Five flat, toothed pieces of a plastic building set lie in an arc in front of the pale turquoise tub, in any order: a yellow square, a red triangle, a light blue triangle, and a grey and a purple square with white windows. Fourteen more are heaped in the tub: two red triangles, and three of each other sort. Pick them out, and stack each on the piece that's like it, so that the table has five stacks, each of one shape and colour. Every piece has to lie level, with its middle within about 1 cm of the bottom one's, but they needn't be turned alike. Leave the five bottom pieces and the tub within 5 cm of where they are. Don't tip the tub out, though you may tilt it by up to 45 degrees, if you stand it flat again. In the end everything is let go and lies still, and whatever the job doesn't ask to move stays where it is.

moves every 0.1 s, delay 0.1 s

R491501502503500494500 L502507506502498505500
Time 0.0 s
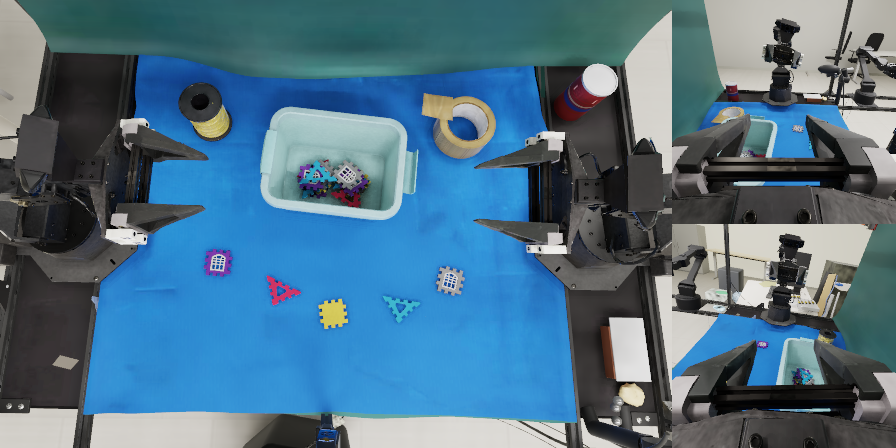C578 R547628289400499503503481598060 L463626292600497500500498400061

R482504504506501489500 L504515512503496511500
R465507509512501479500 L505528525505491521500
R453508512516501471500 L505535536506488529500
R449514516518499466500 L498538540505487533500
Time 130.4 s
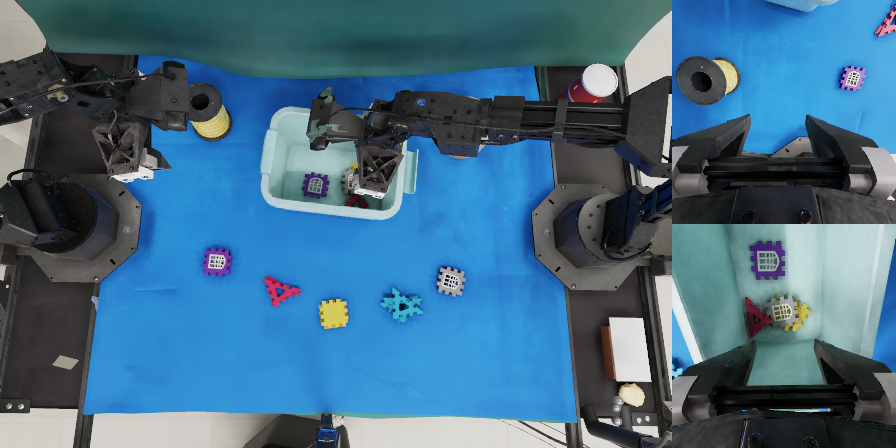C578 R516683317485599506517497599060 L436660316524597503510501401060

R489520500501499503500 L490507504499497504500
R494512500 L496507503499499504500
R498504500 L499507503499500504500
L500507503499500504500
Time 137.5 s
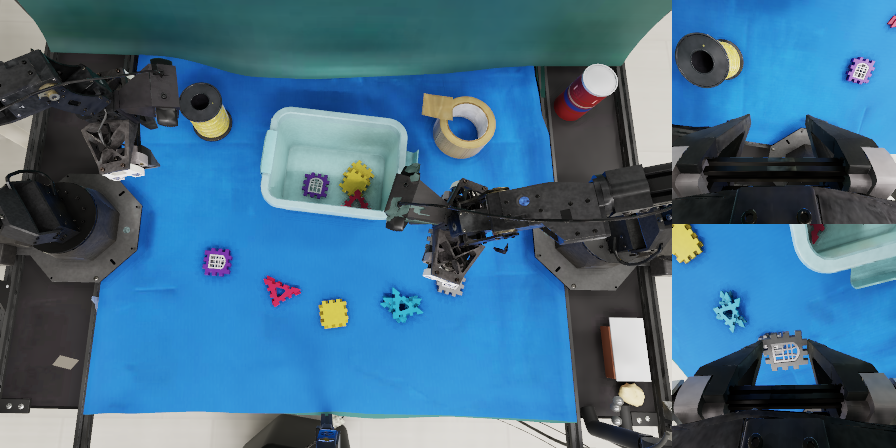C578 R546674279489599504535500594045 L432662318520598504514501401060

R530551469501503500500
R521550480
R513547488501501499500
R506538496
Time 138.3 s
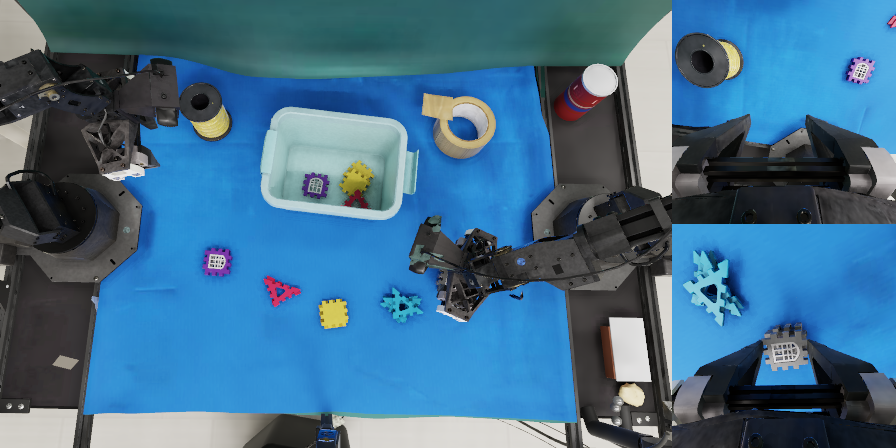C578 R556698268488599504540501592045 L432662318520598504514501401060

R502506501
R502505501
R502505501
R502505501
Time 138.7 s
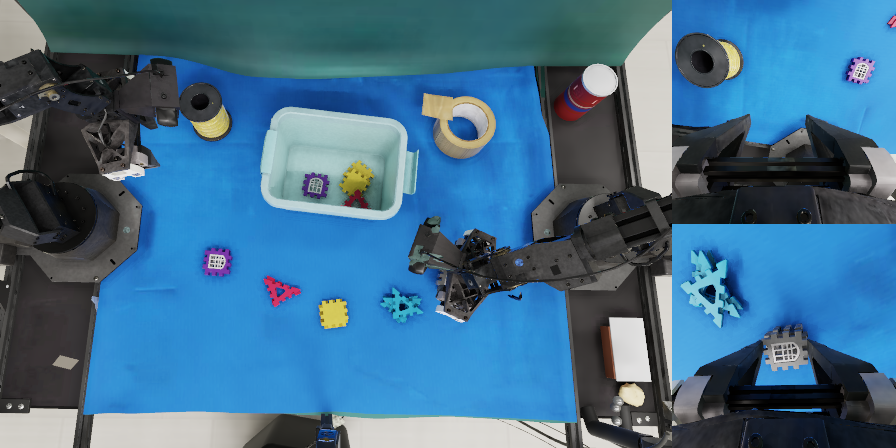C578 R556699268488599504540501592045 L432662318520598504514501401060

R502503500
R501502500
hold
hold
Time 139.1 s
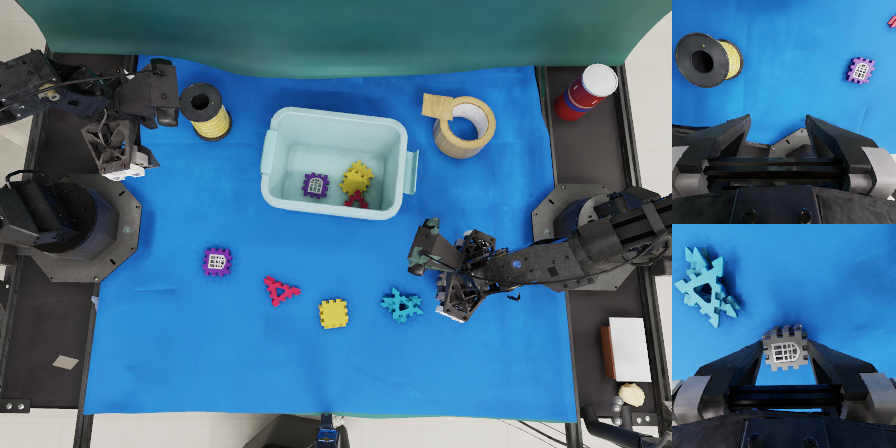C578 R556700268489599505539500592045 L432662318520598504514501401060

hold
hold
R500499500500500500517 L509494500500502500500
R500499500500500500517 L517488500500504500500
R500498500500500500512 L539493499501509500500
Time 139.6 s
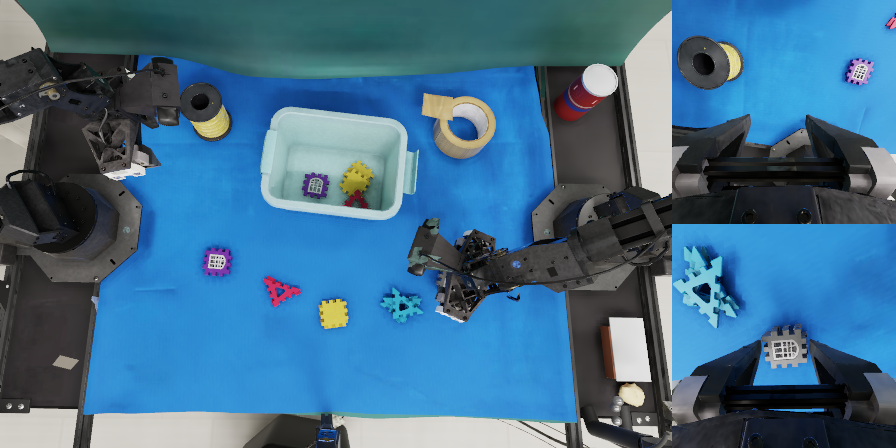C578 R556700268489599505539500592054 L434660318521598504513501401060

R500498500 L557501499502513501500
R501488502 L568510499503518501500
R501479505500499501500 L570514500503520500500
R507464520500497503500 L569518501504522500500
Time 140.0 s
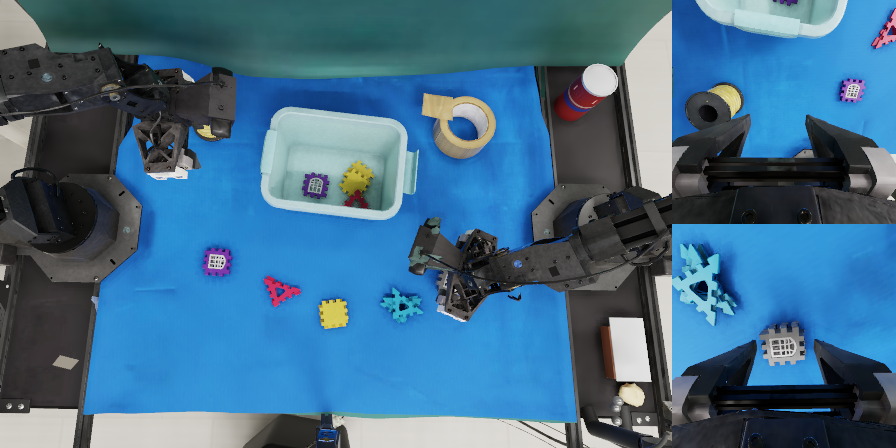C578 R557698269490599506539499592060 L453661317520598502496503400060

R513454535500496504500 L569519501504523499500
R520452548500496504500 L569521500504524499500
R524455553501495503500 L568522500504524499500
R526459554501494503500 L567523500504523498500
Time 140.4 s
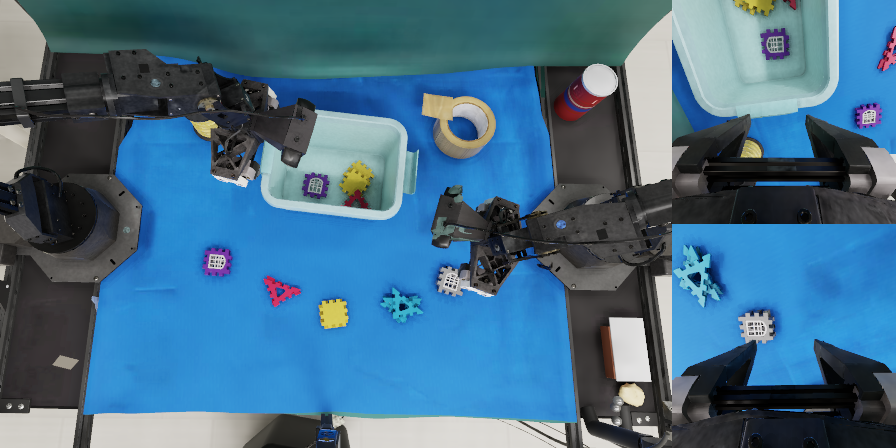C578 R562683281486599506532499595060 L477669317519598500468507405060

R527462554501495503500 L567524499504523498500
R527464555501495503500 L565525500504521498500
R527464555501495503500 L565526499503519497500
R522467547500497503500 L554524499503515497500
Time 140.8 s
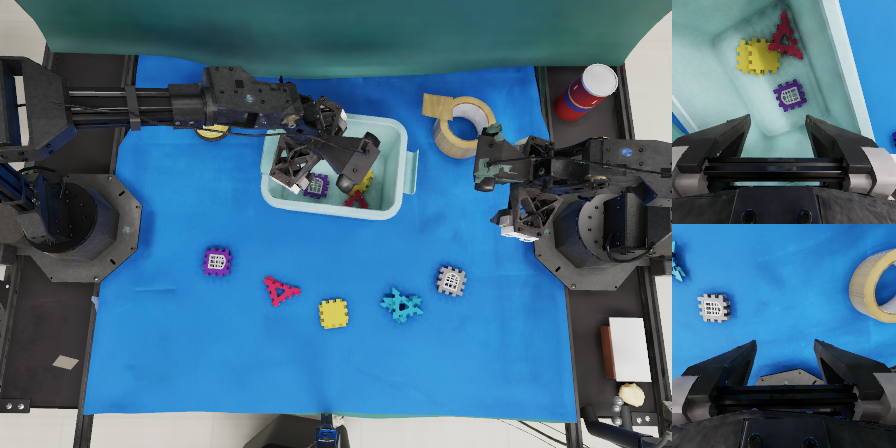C578 R572670300482598507521497598060 L500680317519598499444510418060

R516470540500499503500 L543522500502511497500
R509479527 L527514500502506498500
R504484519 L515508501501503498500
R499490509 L507499501501502497500
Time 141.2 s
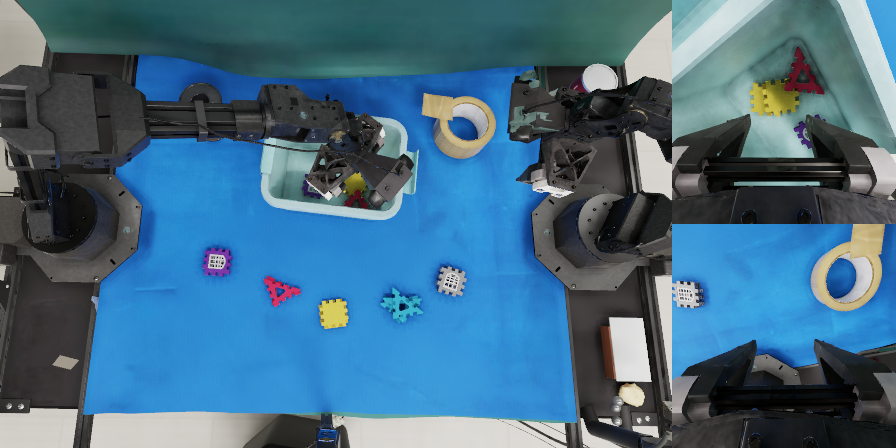C578 R579662313481598507519497598060 L513691316519598498435511425060

R497493505 L504494501501502497500
R495495503 L503491501
R496495502 L502492500
R496496502 L502491500
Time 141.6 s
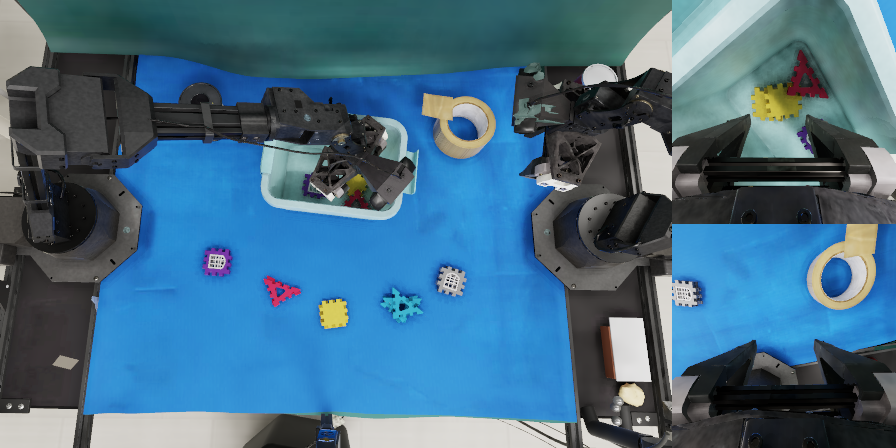C578 R580661315480598507520497598060 L514692317520598498434512426060

R496495502 L502490499
R496496502 L502491500
R498498501 L502491500
L501492500
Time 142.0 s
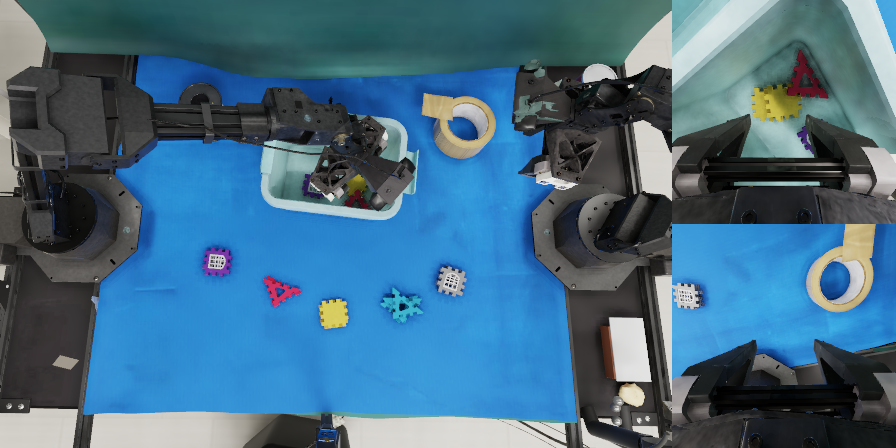C578 R579660315479598507519497598060 L514692317520598498433512427060

L501493500
L500497500
hold
hold
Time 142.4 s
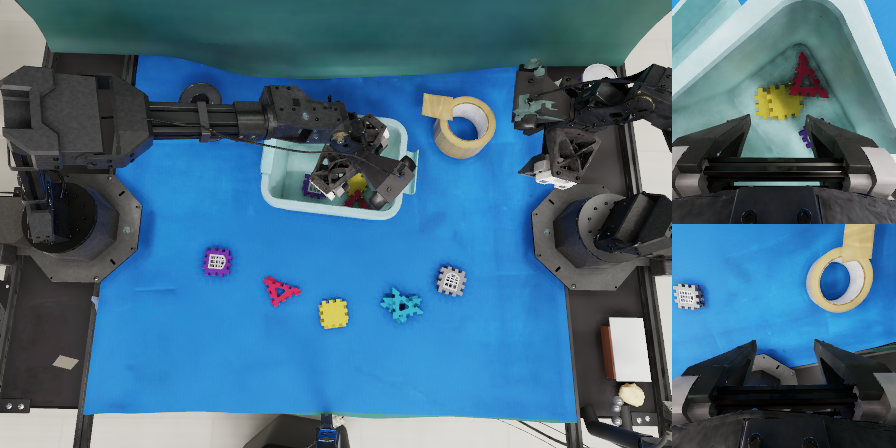C578 R579660315479598507520497598060 L514690317522598499433514427060

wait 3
L497510500
L496519501502500499500
L494528501
L493533501502501499500
L494530501
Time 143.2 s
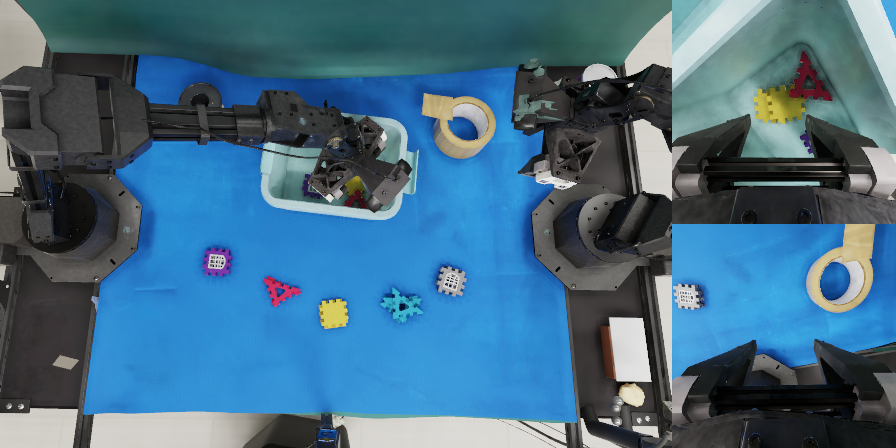C578 R579660315479598507520497598060 L514694317525597500434517427060

L493530500
L494524500499500503500
L494519500499500503500
L494515500499499503500
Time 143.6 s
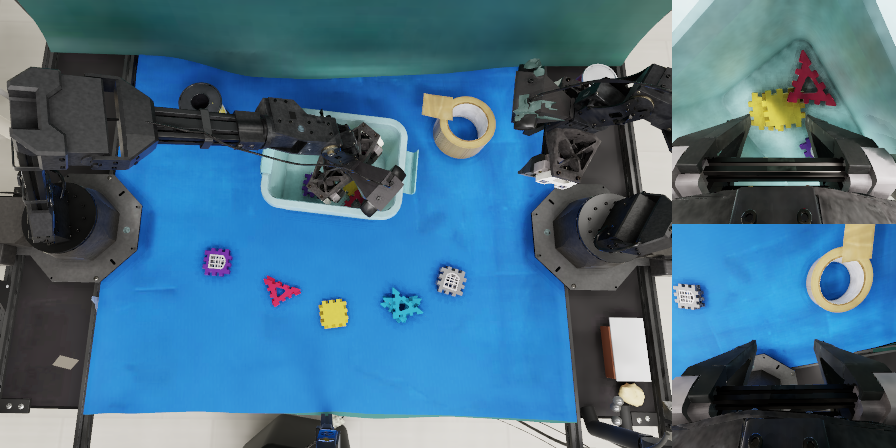C578 R579660315479598507520497598060 L514699317527596501433519428060

L495512501500499503500
L495512501500499503500
L494513500500500504500
L494512500499499503500
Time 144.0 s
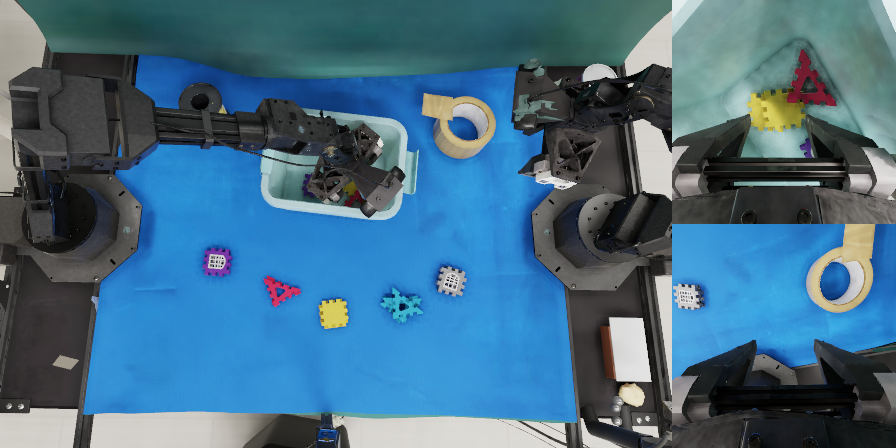C578 R579660315479598507520497598060 L514700317526596501433519428060

L495510501499499503500
L497506500
L499502501
hold
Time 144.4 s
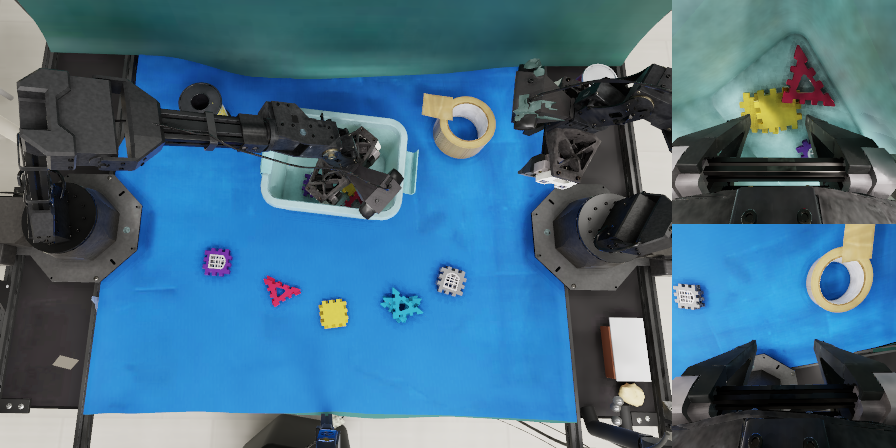C578 R579660315479598507520497598060 L513702317524597500433517428060

hold
hold
hold
L500501501
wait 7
L500500500500500500494
L500500500500500500494
L500500500500500500488
L500500501500500500488
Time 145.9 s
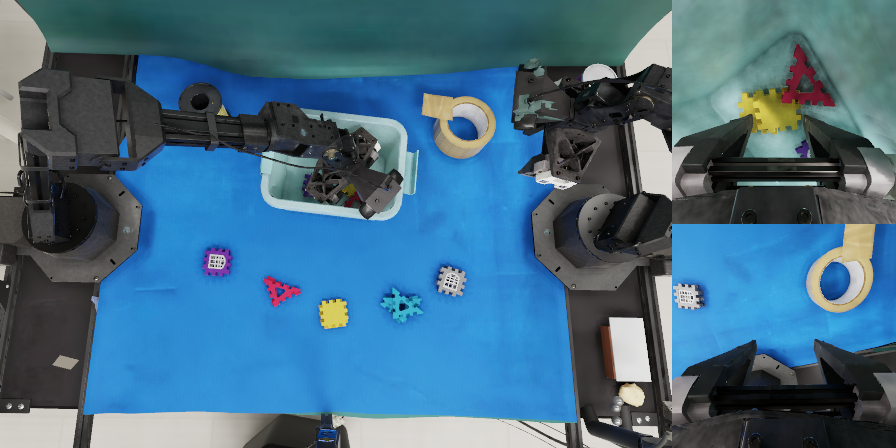C578 R579660315479598507520497598060 L513703317523597500433516428053

L500500500500500500488
L500500500500500500488
L500500500501500500488
L501499500500500499494
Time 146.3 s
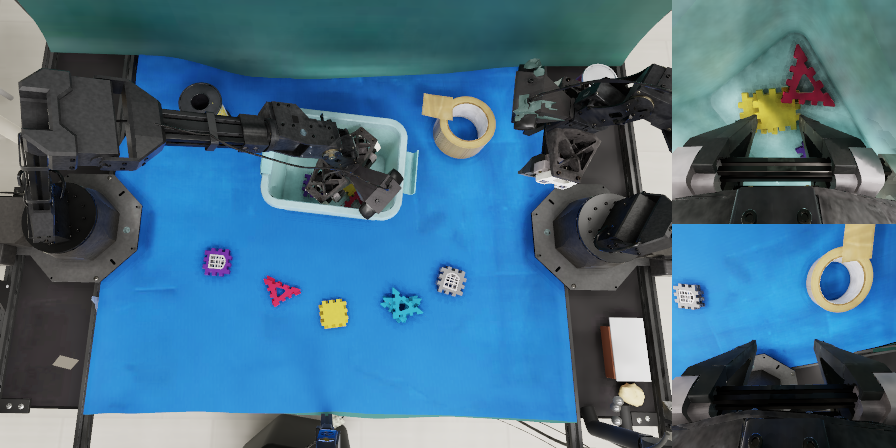C578 R579660315479598507520497598060 L513703317523597500433516428045

L500500500500500500494
L499500500500500500494
L499500499500500500504
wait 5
L500488500
L499477499
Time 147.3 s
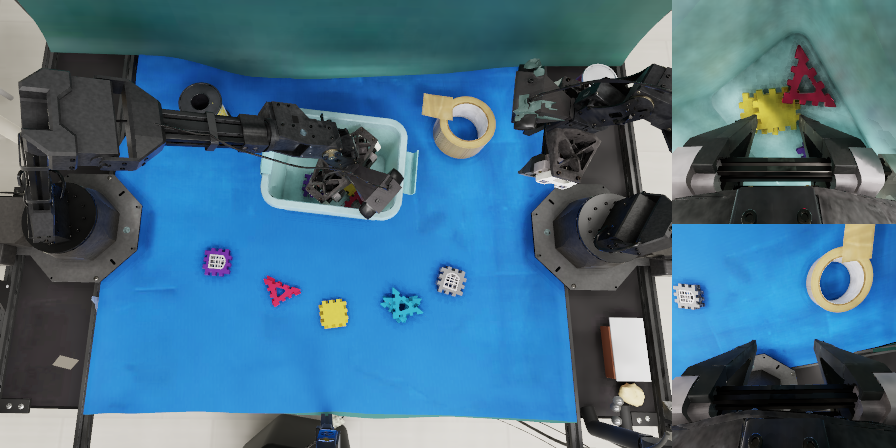C578 R579660315479598507520497598060 L513703317524597500433517427045

L500452500
L504430501
L505418495500496497500
L503416489499492498500
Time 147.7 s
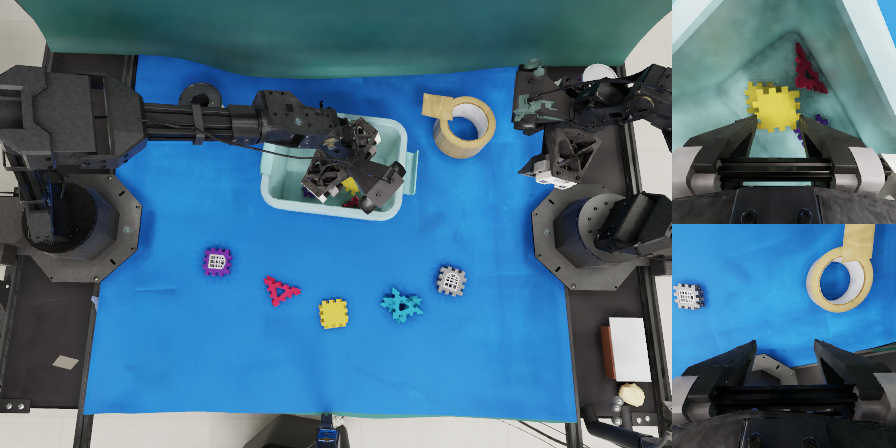C578 R579660315479598507520497598060 L511690317521598500433514427045

L497431467497488498500
L493446448496486499500
L490468432495484499500
L486485427495483500500
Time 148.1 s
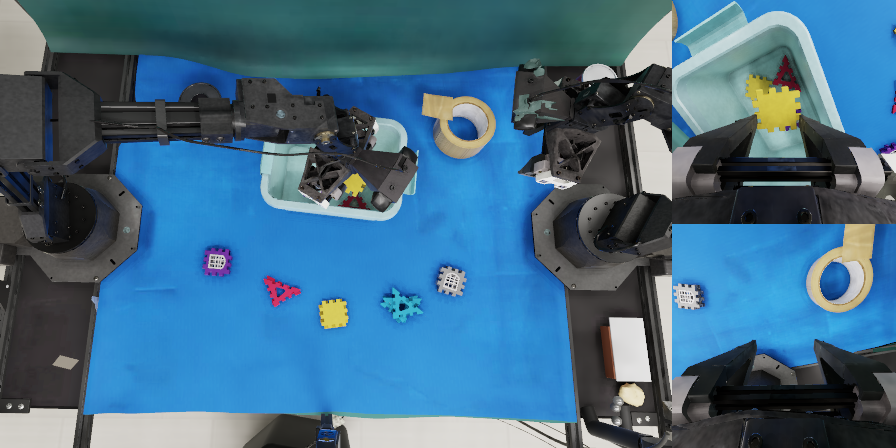C578 R579660315479598507520497598060 L509671306520598500448510415045

L483502428495481501500
L482512430495481502500
L483519433495481501500
L484523434495481501500
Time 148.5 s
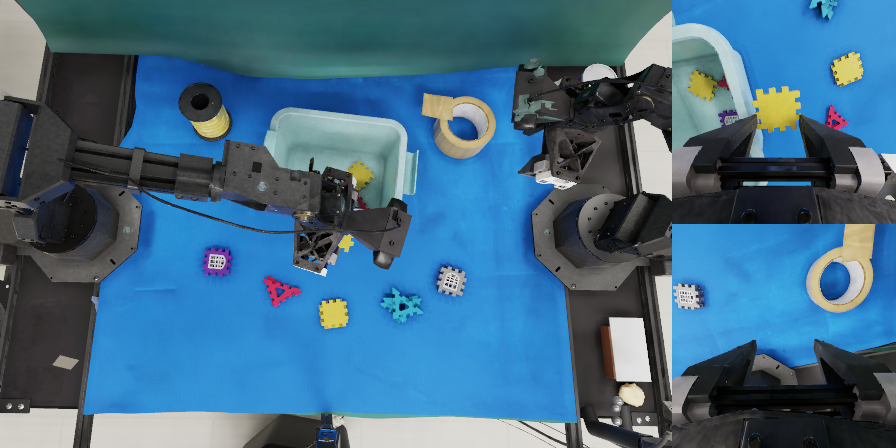C578 R579660315479598507520497598060 L502673282517598498472503404045

L485528436495483501500
L485533439496485501500
L487537450497489502500
L490535460499492502500
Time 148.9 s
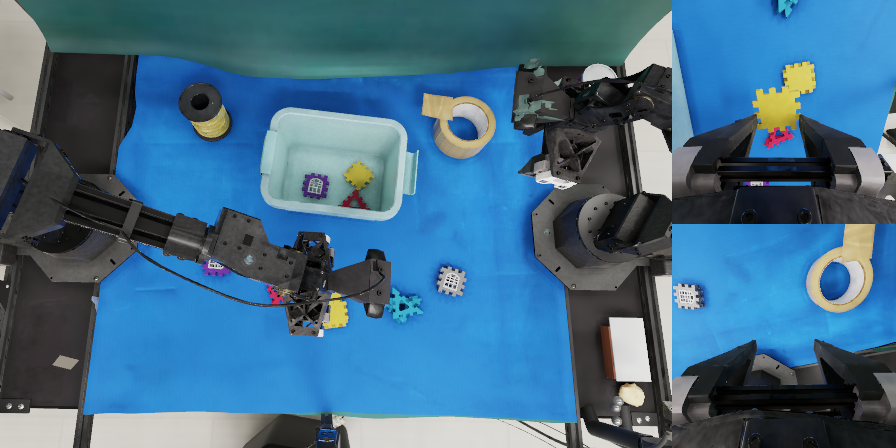C578 R579660315479598507520497598060 L497683260517599496494497400045

L494527476500495501500
L496520487
L499511495
L499506498
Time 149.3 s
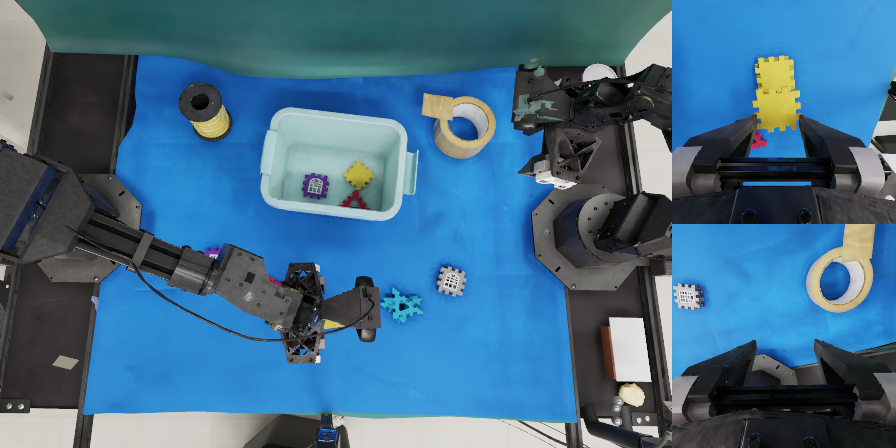C578 R579660315479598507520497598060 L495691252516599496501496400045

L500503498
L500502498
L499502497
L499502497
L500502498
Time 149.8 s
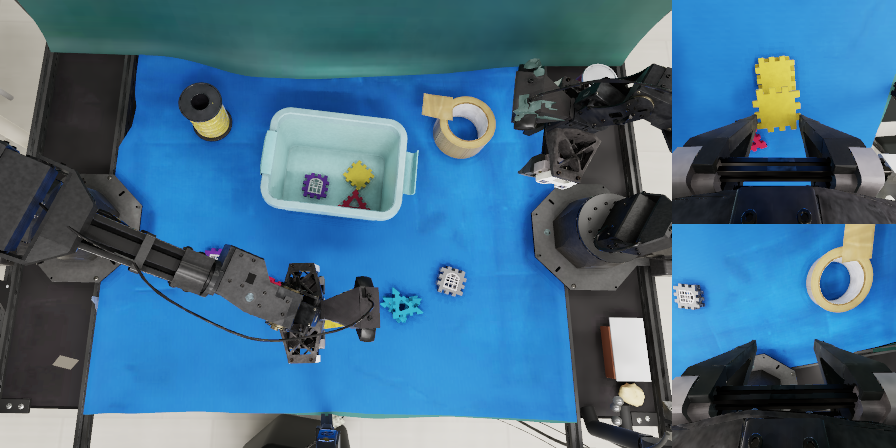C578 R579660315479598507520497598060 L494692252516599496501496400045

hold
hold
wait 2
L509501500
L516502501499499500500
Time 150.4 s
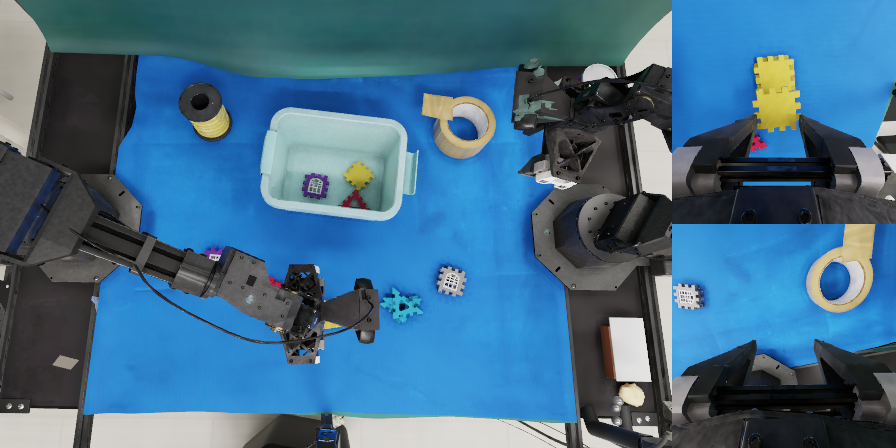C578 R579660315479598507520497598060 L494693252515599497501497400045

L520508502498499499500
L522512504498499498500
L516515505498499498500
L511514505
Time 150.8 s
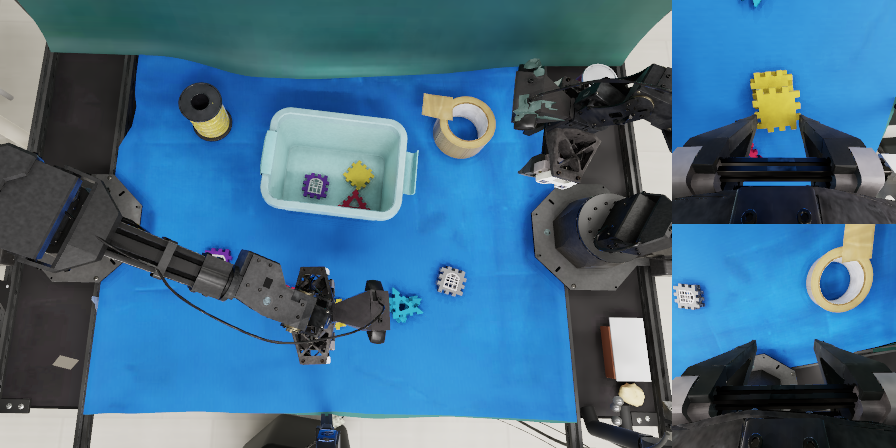C578 R579660315479598507520497598060 L499697251515599496501496400045

L507509502
L504506502
L503503503
L502500503
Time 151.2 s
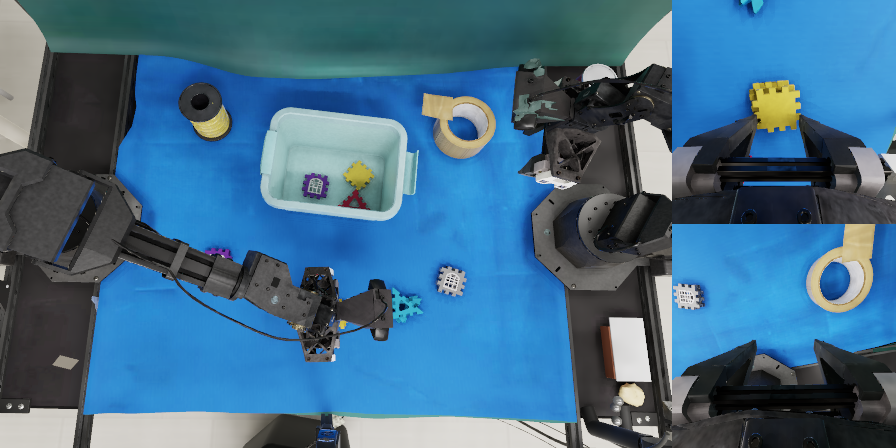C578 R579660315479598507520497598060 L501701251516599495502495400045

L502499503
L501499503
L502499503
L501499503
L502499504
L501499503
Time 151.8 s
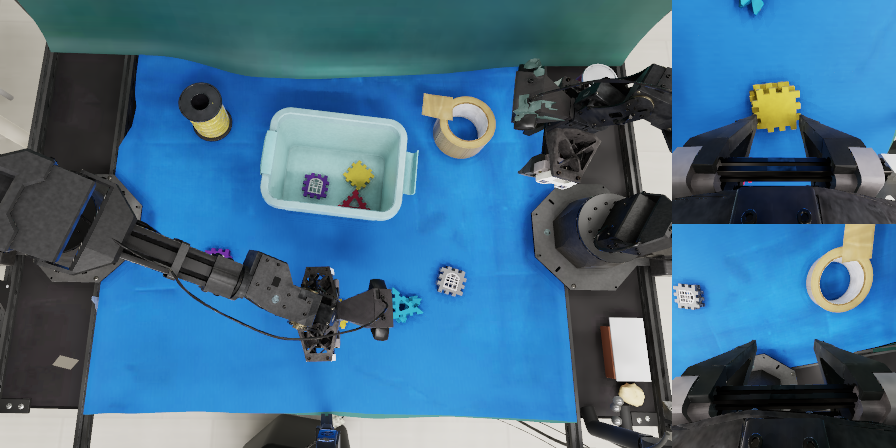C578 R579660315479598507520497598060 L501701252516599495501495400045

L501499502
hold
hold
L501498499
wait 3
L500499500500500499516
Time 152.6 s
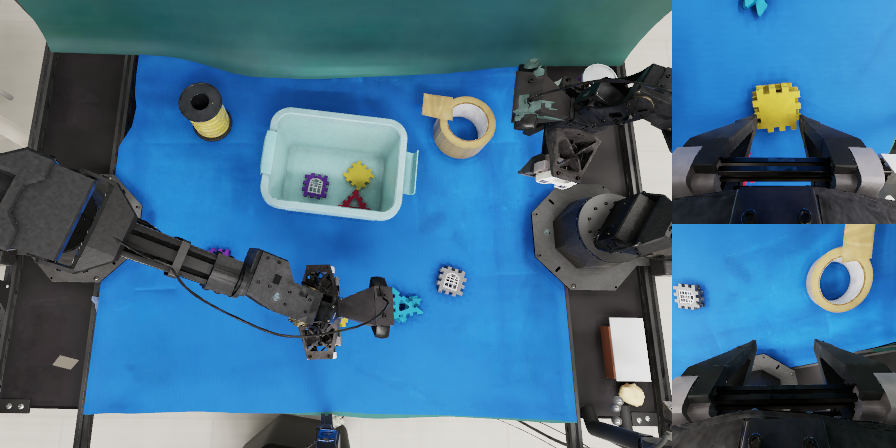C578 R579660315479598507520497598060 L501701252516599495502494400045

L500499500500500499516
L500498500500500499511
L499497500
L499488500500499500500
